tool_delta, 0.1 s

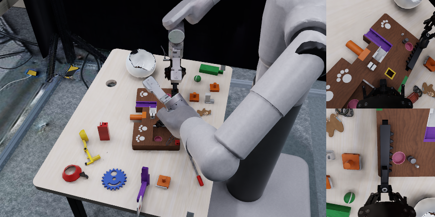R 51 939 1061, 1 100 1, -100 1 1, 18. L 8 942 843, -17 81 56, 77 -24 59, 0. Camera 984, 0 72 69, 100 0 0

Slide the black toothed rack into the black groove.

R506500500500500500496 L496500501500499500500
